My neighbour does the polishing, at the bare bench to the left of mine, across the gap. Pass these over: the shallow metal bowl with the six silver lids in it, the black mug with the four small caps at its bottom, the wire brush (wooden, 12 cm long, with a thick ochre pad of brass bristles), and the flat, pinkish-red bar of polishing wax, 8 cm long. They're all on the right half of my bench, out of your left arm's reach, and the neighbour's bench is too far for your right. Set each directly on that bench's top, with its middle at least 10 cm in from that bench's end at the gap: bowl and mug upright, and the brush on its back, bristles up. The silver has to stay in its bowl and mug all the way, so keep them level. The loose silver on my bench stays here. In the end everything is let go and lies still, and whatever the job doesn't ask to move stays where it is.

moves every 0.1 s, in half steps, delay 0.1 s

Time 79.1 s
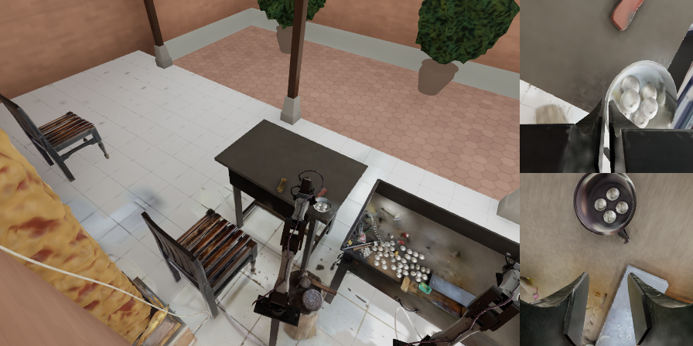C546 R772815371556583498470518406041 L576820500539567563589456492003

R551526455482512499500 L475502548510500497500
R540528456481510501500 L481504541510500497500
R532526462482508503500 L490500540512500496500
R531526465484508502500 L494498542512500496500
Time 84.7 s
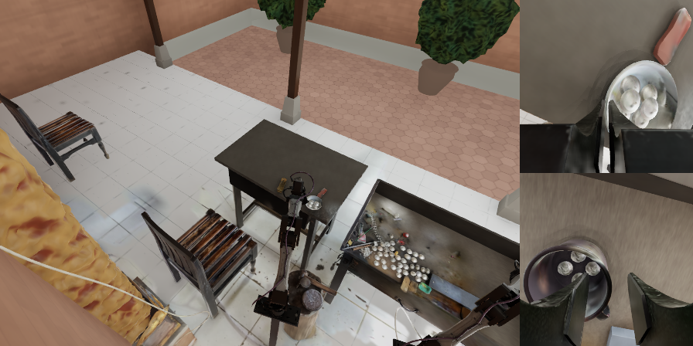C546 R786833360550583475459498409041 L568832512537564567589455493003

L496504498
L498504497
L498502497
L498502497
R500498500500500500460 L498504497498500501519
R500498500500500500460 L498502497498500501519
R500498500500500500478 L502500499500500500513
L506490501
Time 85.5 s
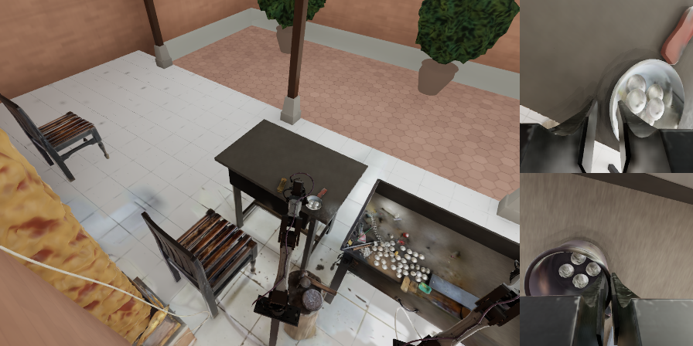C546 R786833360550583475458498409005 L567834511535565567590456495021

L506490501
L506490501
L506488501
L506488501
R500492500 L503484500
R500488500 L501480502
R492466506500492500496 L497466502503500498500
R485446513502486499496 L492452503506500498500
R461426531502472499496 L493434500510502497500
R437408549503460498496 L492416499512506496500
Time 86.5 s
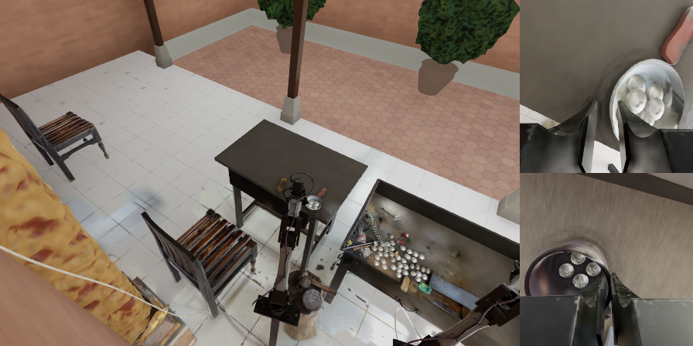C546 R786833359550583475460496408005 L567834511535565567590457495021

R420400561506456498496 L500400493516512495500
R416400574509454496496 L509392486519520496500
R423414574511458495496 L519396479518526494500
R422434567509460496496 L534410465517530493517
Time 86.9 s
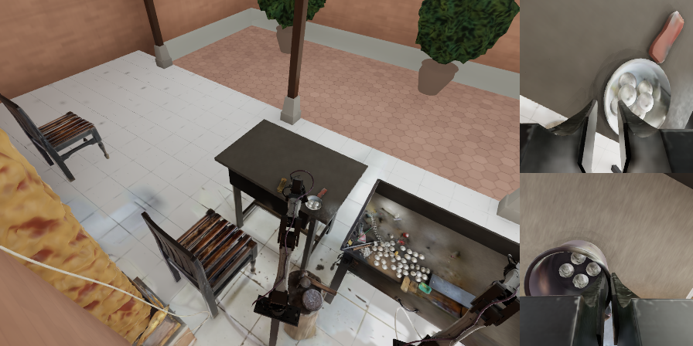C546 R776824366552584483478494403005 L566826511537562569590458490021

R421442565509462496496 L544422455515534494517
R424442566511464495496 L552430452515536494511
R426438572514464492496 L562428452518536494517
R426434574516464491496 L573428447520538493517
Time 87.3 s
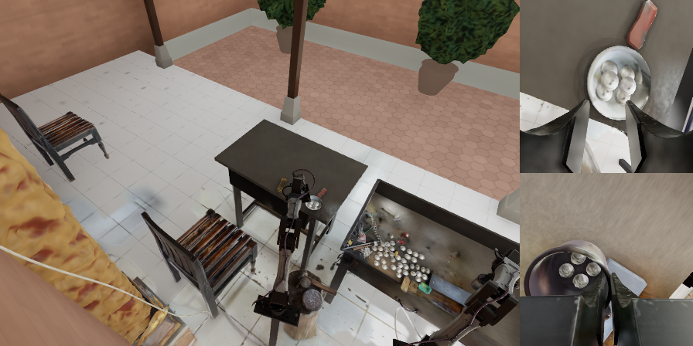C546 R763822373551585491495492400005 L569820505545560566588458479041

R426438572516464491496 L576428444521538492510
R427440573516464491496 L577426449525538489517
R424444573517464493496 L575426453527538490516
R426444572517466493496 L574426456529538489510
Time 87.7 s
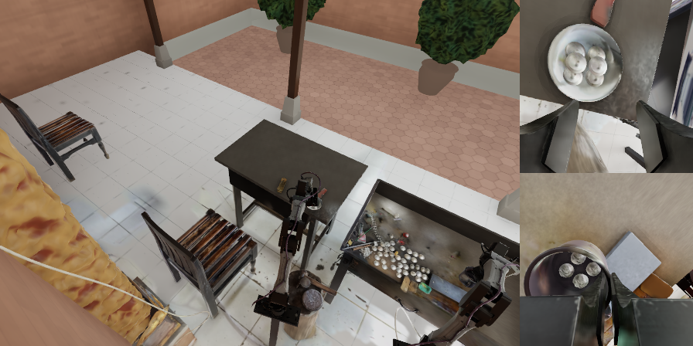C546 R752819381552585499512492401005 L577817496554559560584459465065

R424446573515466494496 L577428456529538489517
R422446572515464494496 L579428452531538488517
R421448568516466495496 L577430453529536486510
R417450566516466495496 L578430451529536486500
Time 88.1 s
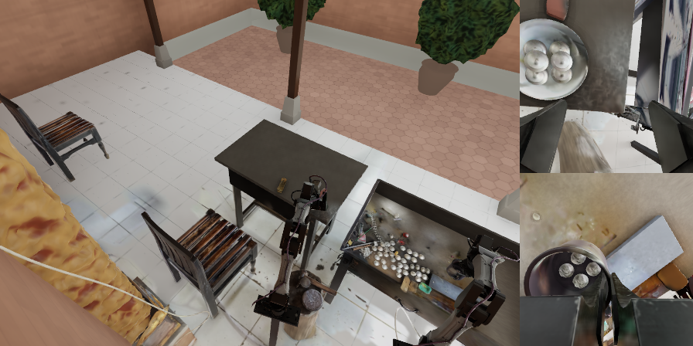C546 R741817390552585508528493404005 L586815489563555554577460451086

R417450566516466495496 L577430453529538486500
R418450565516466498496 L576432452529536486500
R416452564516466498496 L577436449529536486500
R414452565516464498496 L577438446529536486500
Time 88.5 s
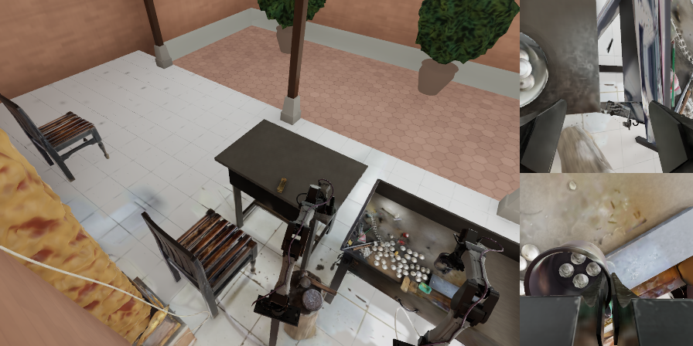C546 R729815398550585517543493410005 L596814482571551548569462438086

R416450564516466498496 L577436449531536485500
R412448567517464500496 L575436450530536483500
R415444567517466500496 L575438447530538483500
R416444569517466500496 L574440448530536483500
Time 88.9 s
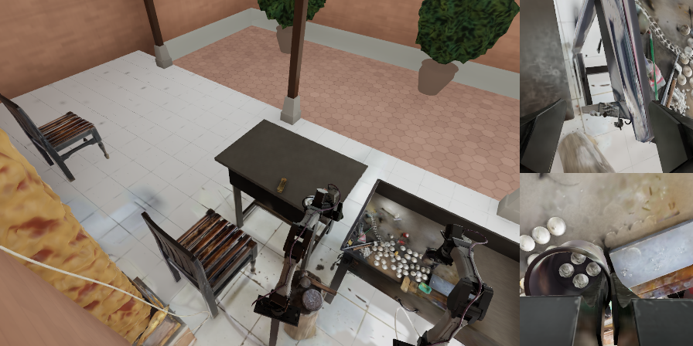C546 R717815406546586524557493418005 L606813474578547541558466426086

R414442573518466501496 L574440446530536483500
R413450571516464501496 L576440444529536482500
R414458568512464503496 L574440446529536482500
R411468568510464503496 L573444447530536480500
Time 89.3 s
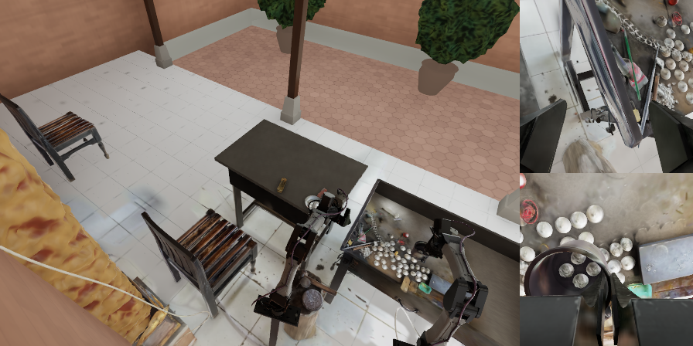C546 R706811414542584534569495428005 L616813466585543532547470417086

R409476569508464504496 L573448444527536480500
R410478566506464505496 L571454445526536481500
R408474565508464507496 L571460445526536481500
R407470566509462506496 L574468446526536481500
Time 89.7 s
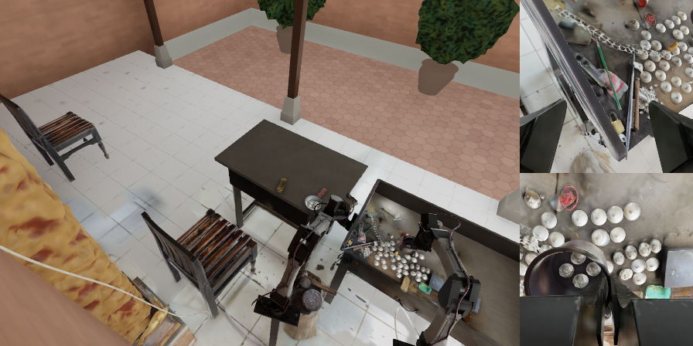C546 R694811423536584540579495440005 L625810459590537523533476409086

R410472561509464506496 L569478449524536482500
R409472562509462506496 L572490450523536483500
R413474557506464505496 L570502454521536485500
R422474552506468505496 L566504459519532486500
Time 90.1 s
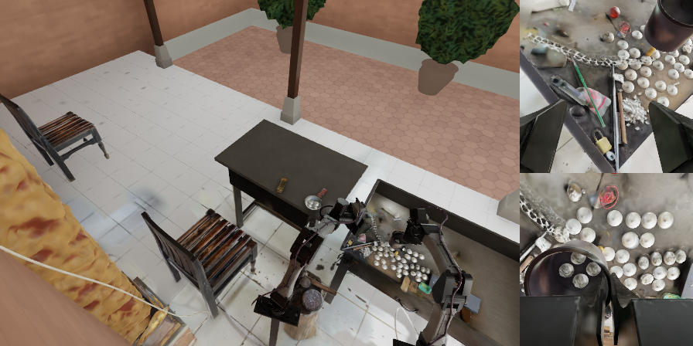C546 R683810431529584546588495453005 L634808452594531513519483403086

R437476539506474505496 L555494470517526485500
R445476530508476507496 L551482478518524484500
R450476527508478507496 L547478483517524483500
R450474529508478507496 L545482484515524484500
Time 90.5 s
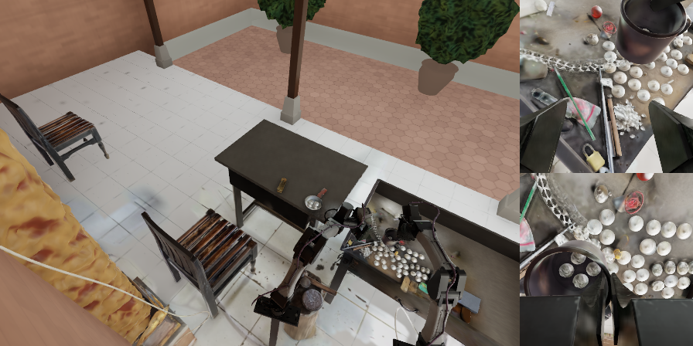C546 R677810435524585548592495462005 L640811447596529506510487401086

R448474531508480507496 L543490481514522485500
R448476528508480507496 L537490480512520486500
R452478525508482507496 L536488481512520486500
R458478521508484507496 L531484485511518487500
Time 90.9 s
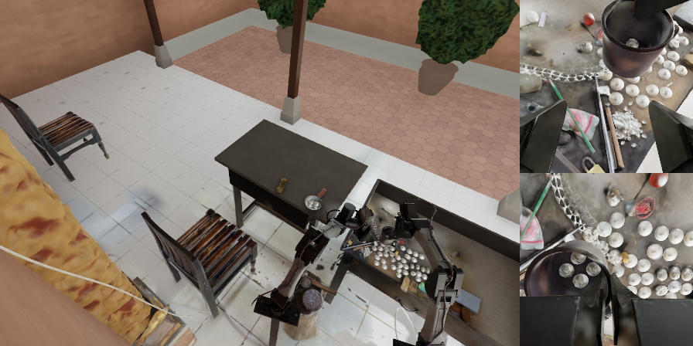C546 R674810438521585549595495468005 L644812445596527501504490401086

R459476522508484507496 L532486486511518487500
R458474524508482507496 L532490486511518487500
R459474522508484507496 L531492485511516487500
R461476518509486509496 L525490487509514489500
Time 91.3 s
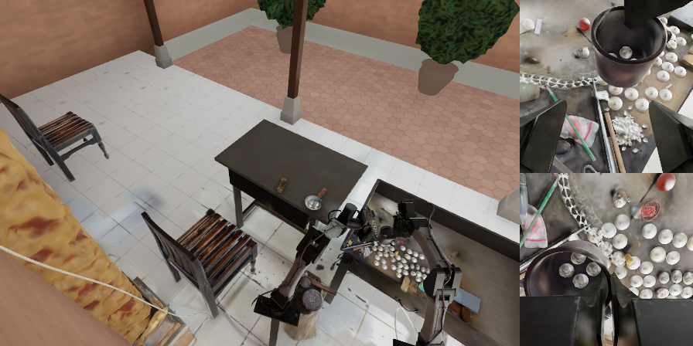C546 R672810439519585549596495471005 L646812445597525498500493400086

R465476513508488507496 L522488489507512490500
R468476514508490507496 L519486491507512490500
R468476514508490507496 L519486491506512491500
R469476515509492509496 L519488491506512491500
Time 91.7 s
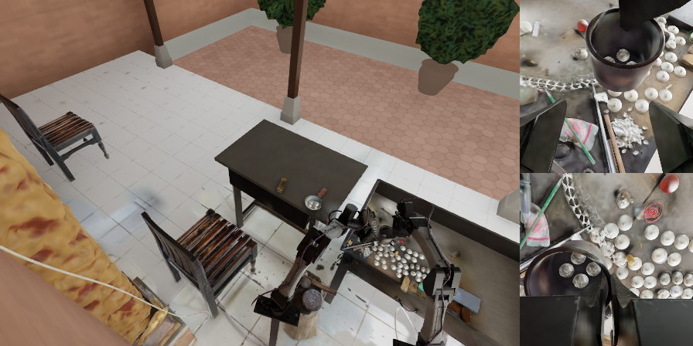C546 R671810440518585550596495473005 L647813444597524497498494400086

R472480513508492507496 L516490491504510492500
R481486509506496505496 L510494493504506495500
R492492506 L505494496
R499492506 L503496500
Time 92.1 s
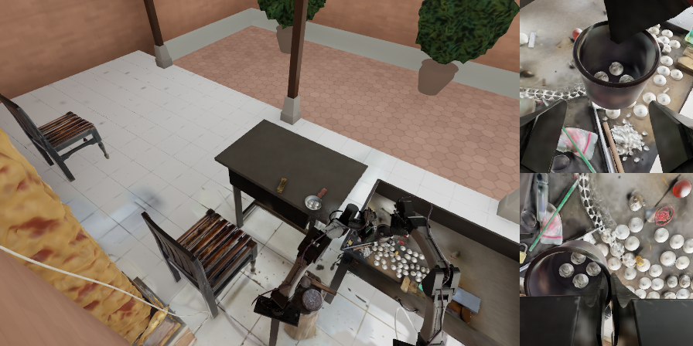C546 R667808441514584552597499477005 L649811443598521493494496400086

R504492505
R504492505
R504494505
R504494505 L498504501
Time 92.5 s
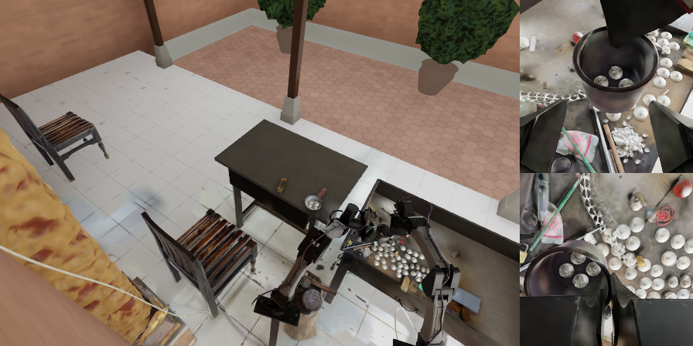C546 R667808441513584552597499477005 L649811443598520493493497400086

R502494503 L498504501
R502494503
R503496500
R502496499
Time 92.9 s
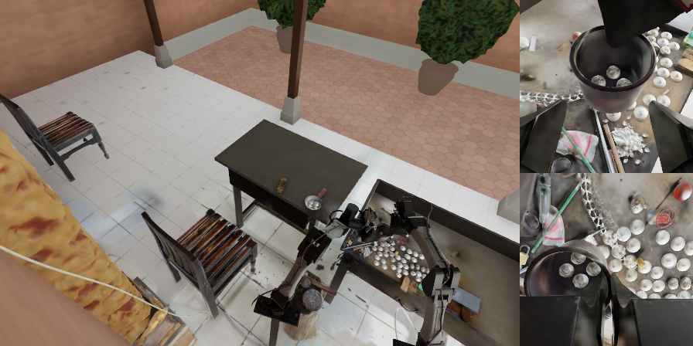C546 R667807442513584553597499477005 L649811443598520493493497400086

R502496499
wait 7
L506508498498500504500
L512514496498502507500
L527514493499504506500
L535510490
L533506491500504503500
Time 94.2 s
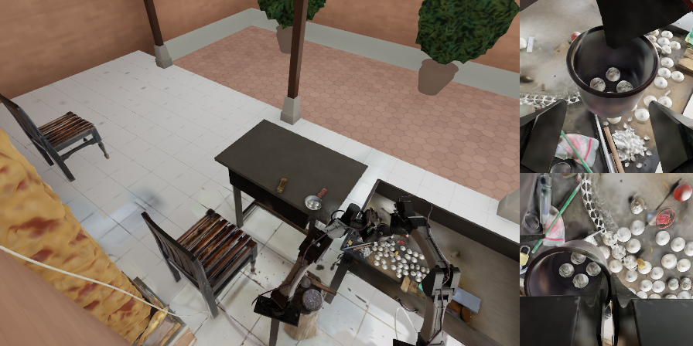C546 R667807442513584553597499477005 L652812443597521491492497400086

L526504496
L520504500500502503500
L517506500
L516506498500500503500
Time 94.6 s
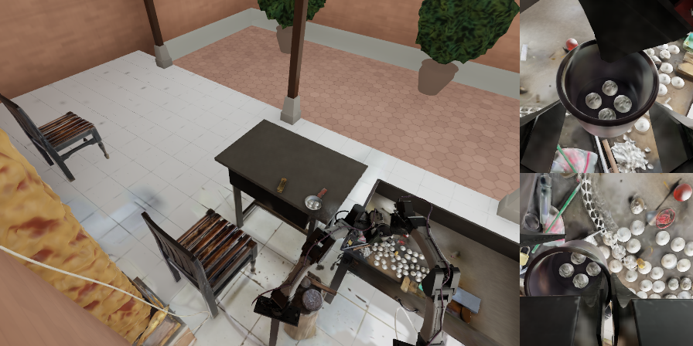C546 R667807442513584553597499477005 L657812442597521489489498401086

L512506496
L513504498500500500500
L514504499
L513502501
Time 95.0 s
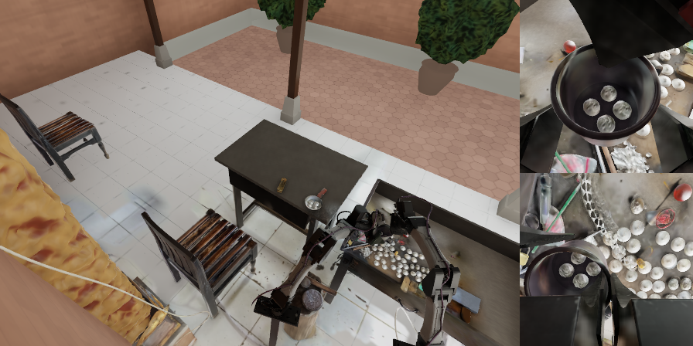C546 R667807442513584553597499477005 L659814441597521488488498401086

L510498500
L507494502
L505490504
L505492504
